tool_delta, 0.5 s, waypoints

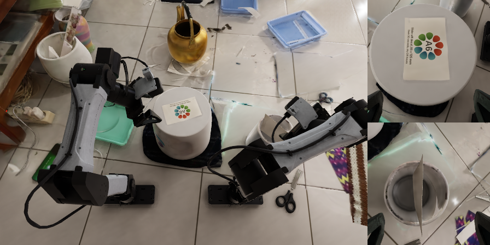R 333 616 299, -18 83 53, 72 -26 64, 97. L -105 587 357, 64 76 13, 28 -7 -96, 98. Camera 864, -2 89 46, 100 2 0

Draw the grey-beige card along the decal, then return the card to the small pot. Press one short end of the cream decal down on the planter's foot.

R506508488492501495501 L501501500500500500501
